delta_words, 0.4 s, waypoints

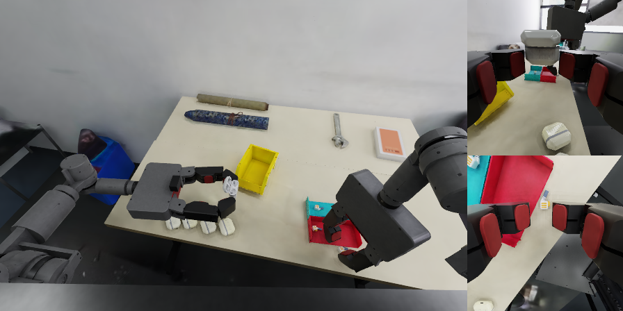R 311 690 243, 0 100 1, 34 1 -94, 22. L -4 556 355, 100 1 -8, -8 0 -100, 37. Base. Camera 1455, -1 74 67, 100 1 0

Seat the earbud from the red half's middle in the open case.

R right 3 up 11 near 12 tipaway 0 open 75 L right 0 tipleft 1 close 9
